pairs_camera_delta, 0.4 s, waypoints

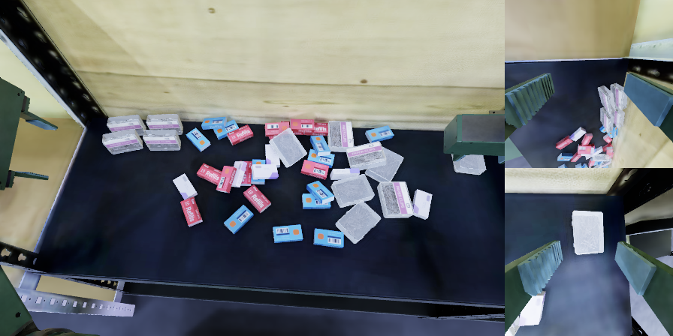R 419 -24 546, 32 20 93, 94 7 -34, 64. L -371 -30 522, 5 18 98, 6 -98 17, 86. Camera 547, -3 -47 -88

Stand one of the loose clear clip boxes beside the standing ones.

R: position x=+12 y=+11 z=+31 rotation rx=+1.9 ry=-13.4 rz=+3.1 grip=+1 | L: position x=-1 y=+2 z=+1 rotation rx=-0.1 ry=+0.1 rz=+0.1
